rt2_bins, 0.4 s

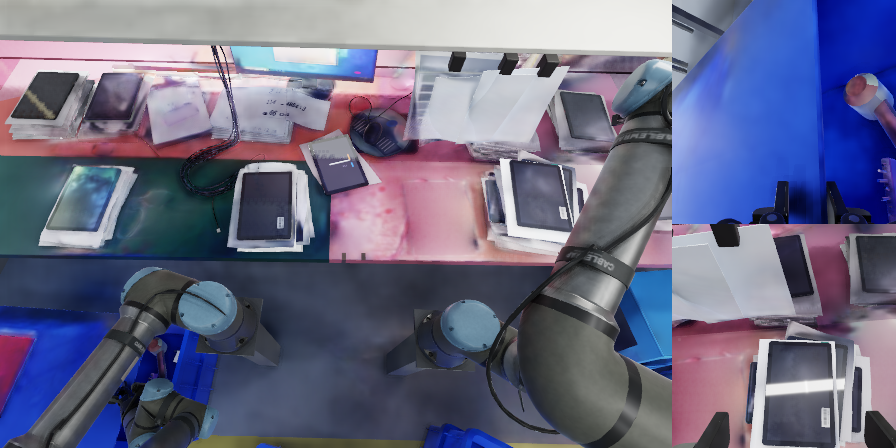R 358 -571 1284, 50 -1 -86, -2 -100 0, 88. L -174 684 495, 48 62 -62, 0 -71 -70, 26. Camera -178 13 1790, 46 1 -89, 6 -100 2

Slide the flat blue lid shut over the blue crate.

0 128 128 128 128 128 128 0 127 81 129 128 128 128 254
